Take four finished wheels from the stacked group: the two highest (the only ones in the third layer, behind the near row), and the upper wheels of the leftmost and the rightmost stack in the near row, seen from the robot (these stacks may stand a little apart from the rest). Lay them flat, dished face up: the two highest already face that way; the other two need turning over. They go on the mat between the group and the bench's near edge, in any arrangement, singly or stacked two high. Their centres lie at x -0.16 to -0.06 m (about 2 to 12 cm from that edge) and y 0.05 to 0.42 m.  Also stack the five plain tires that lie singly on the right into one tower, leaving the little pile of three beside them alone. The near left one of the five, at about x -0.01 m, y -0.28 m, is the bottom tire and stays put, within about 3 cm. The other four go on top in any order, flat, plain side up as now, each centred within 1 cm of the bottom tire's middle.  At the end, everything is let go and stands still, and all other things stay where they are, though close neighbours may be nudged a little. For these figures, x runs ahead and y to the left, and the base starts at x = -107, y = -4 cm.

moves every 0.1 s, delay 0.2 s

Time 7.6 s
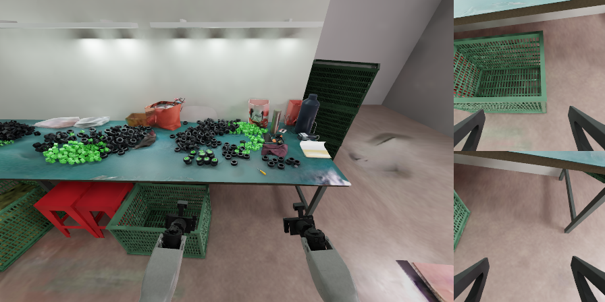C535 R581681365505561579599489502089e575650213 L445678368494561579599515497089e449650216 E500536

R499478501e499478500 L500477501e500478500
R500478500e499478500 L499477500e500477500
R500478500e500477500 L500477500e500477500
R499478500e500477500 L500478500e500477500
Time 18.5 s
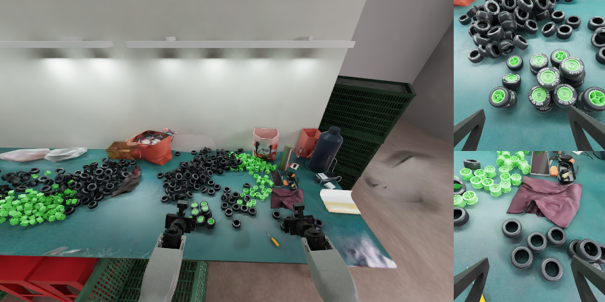C536 R582686363505561579599489502089e575656211 L445683365494561579599515497089e450656214 E500536

B520500500
B520500500
B520500500
B519500500
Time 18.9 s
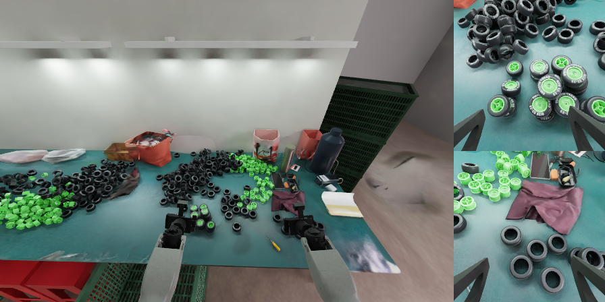C536 R584688364504561579599489503089e579657212 L448685365493561579599515498089e453657213 E500536

B519500500
B519500500
B520500500
B515500500
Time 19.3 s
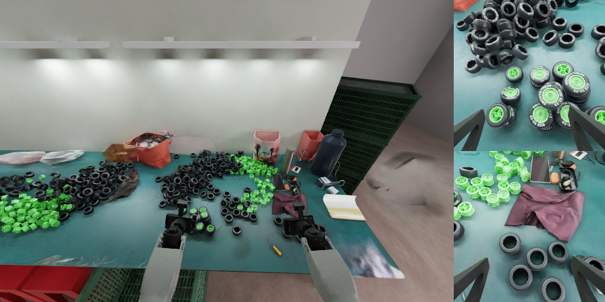C536 R582692363504561579599489503089e577662211 L446689364493561579599515498089e451662212 E500536

B510500500
B506500500
hold
hold
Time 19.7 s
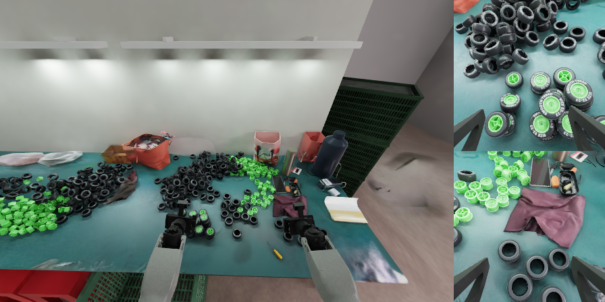C537 R580687362504561579599489503089e575656210 L444684363493561579599515498089e449656211 E500536

hold
hold
E501602
E501602
E501557
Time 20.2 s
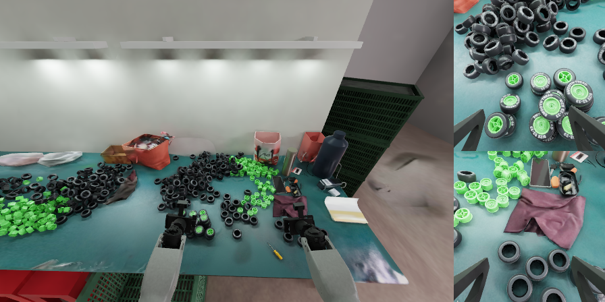C537 R580687362504561579599489503089e575656210 L444684363493561579599515498089e449656211 E500538

E501510
hold
hold
R498501501498497500500 L501500501498503500500
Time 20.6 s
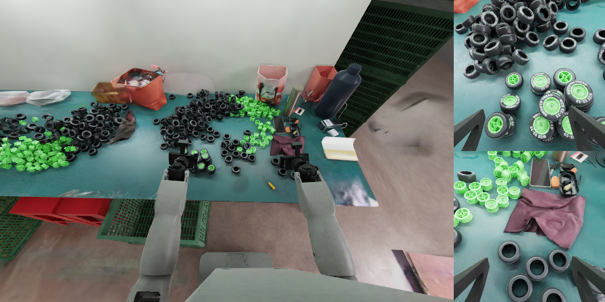C556 R583682363503561579599489504089e581652212 L447679363492561579599515499089e454651211 E500556

R497504503497494499500 L502502502496506501500
R495509507494489498495 L503504504494512502495
R498511510492486497495 L502505507492516502495
R500513514490482496492 L500507509489520503492
R501514516488479496495 L499507511487523504495
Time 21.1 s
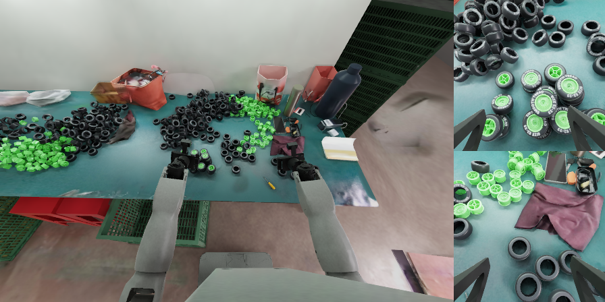C556 R578686364493566575598491517086e587651215 L451681363502566575598514485086e447650214 E500556

R502516517487478495491 L500508512487525505491
R503516518488478495494 L499509512486527505494e439468550
R505516519488478495500 L497511512485528505500e444463555
R505516518489478495500 L494510513484528505500e452460560
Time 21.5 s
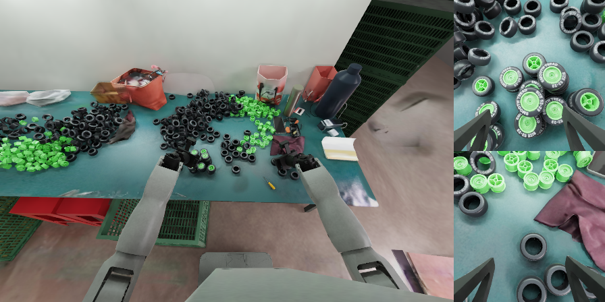C556 R574695367475579557588494548075e603645229 L455686365521577560588511455074e428644225 E500556

R506513516491482495500 L491507513487524505500e465464554
R506510513492485496500e512478541 L491506512489521504500e476468548
R506504511495491498500 L490504509492515503500e485477535
R506501508498495499500 L489501509496508503500e492485522
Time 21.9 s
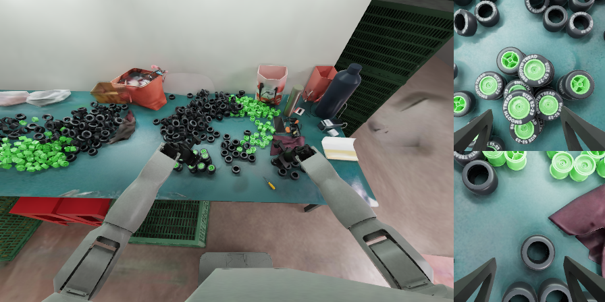C556 R573704370467587535571499571073e613637246 L458692366535586537570502428072e415635240 E500556

R503501504 L492498507499503502500
R502503500 L496500502
R501502499 L500503498
L499502499
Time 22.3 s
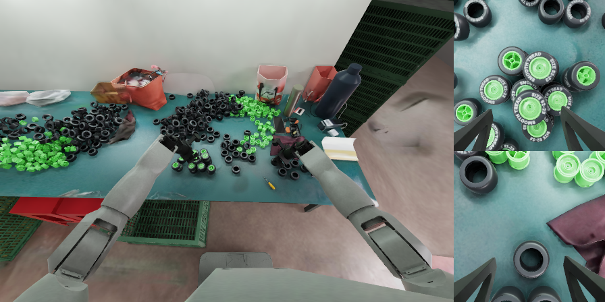C556 R573705373465589530566500575073e614634253 L456692369536589528562500421072e411629249 E500556

hold
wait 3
R502506500 L500508498
R503513499 L501515497
R503518499 L500520497
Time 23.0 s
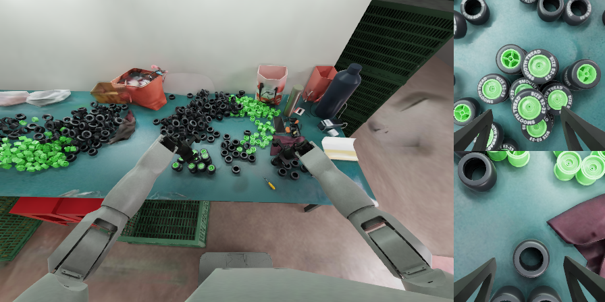C556 R573706373465589530565500576073e614634253 L455693369536589528561500421072e412630249 E500556

R500518500 L503522496
R496515500 L504519497
R497511501 L502515498
R499505502501500500460 L502509499500499500460
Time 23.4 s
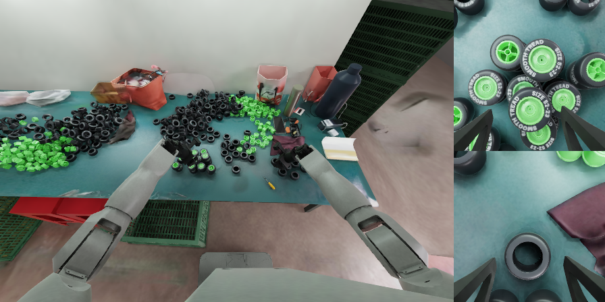C556 R576714372466589529566501575073e612634253 L455700368536589528561500421072e413631249 E500556

R499501503501500500460 L501506500500499500460
R500499502500500500460 L502502500500500500460
R499498502500501500460 L501501499500500500460
R499498502500501500460 L501501500500500500460
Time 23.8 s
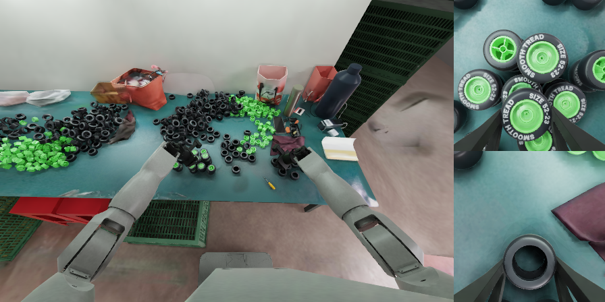C556 R575716372465589530565500576050e611635253 L455703368536589528562500421050e415632249 E500556

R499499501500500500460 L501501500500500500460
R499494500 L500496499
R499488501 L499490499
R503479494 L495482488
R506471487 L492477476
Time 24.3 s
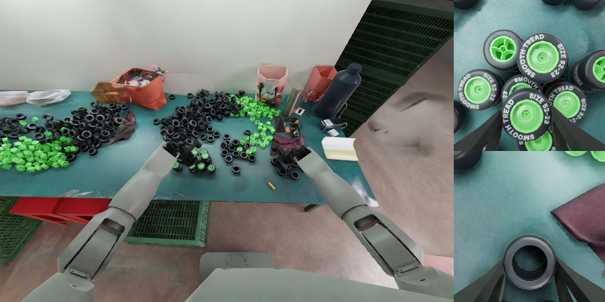C556 R575716372465589530566500576050e611635253 L455703368536589528562500421050e414632248 E500556

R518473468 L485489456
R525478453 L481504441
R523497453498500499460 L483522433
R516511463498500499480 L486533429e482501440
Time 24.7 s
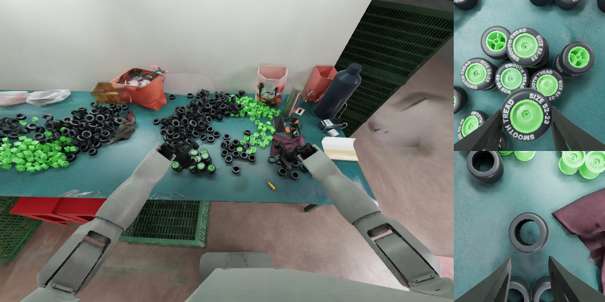C556 R576703367464588531565499576030e618634246 L453696359536589529561501421050e408631239 E500556

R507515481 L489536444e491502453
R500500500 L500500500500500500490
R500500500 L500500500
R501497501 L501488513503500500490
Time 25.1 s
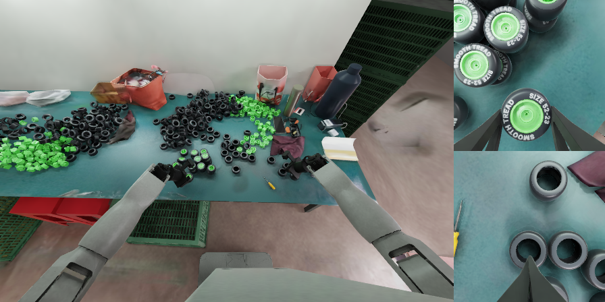C556 R583707354466590529565501576000e626634235 L448708338535590527561500421050e403632223 E500556

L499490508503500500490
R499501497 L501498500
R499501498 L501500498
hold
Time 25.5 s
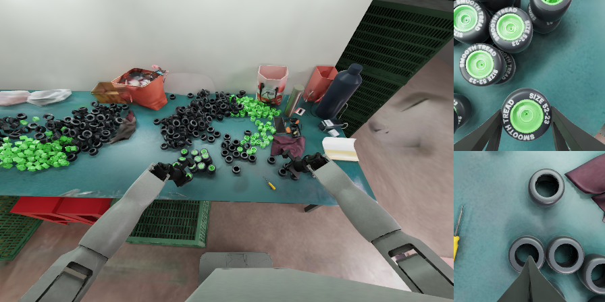C556 R583706355466589530565500576000e626634236 L448705341535589529562501421050e403632223 E500556

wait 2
R501492501 L499496499
R500487501 L499492498
R496477506500501499517 L498501491
R494470511500501499517 L498512485499500499490
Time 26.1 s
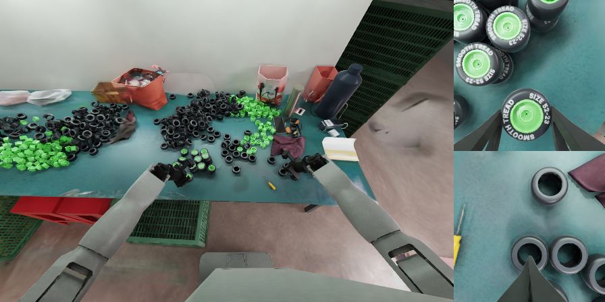C556 R582706355465589530565500576000e626634236 L449705341535589529561501421050e403632223 E500556

R480482532500502500540 L498520484
R468495552501503500540 L499520487
R466507552501504500540 L500514494
R464511539500502502526 L503508498
